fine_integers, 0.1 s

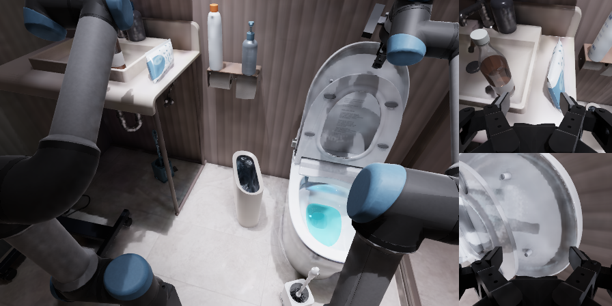R 746 -257 923, 65 -9 -75, 72 -23 65, 85. L 528 599 1003, 71 11 -69, 15 -99 0, 65. Camera -196 -1 1234, 71 21 -67, 28 -96 0
74581,-25661,92271,20243,15525,6744,8493,52817,59900,100278,-28260,-2126,-12041,6495

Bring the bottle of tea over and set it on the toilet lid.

79533,-24309,94341,17759,17706,7190,8493,56077,67780,104627,-26508,-4197,-13472,6500
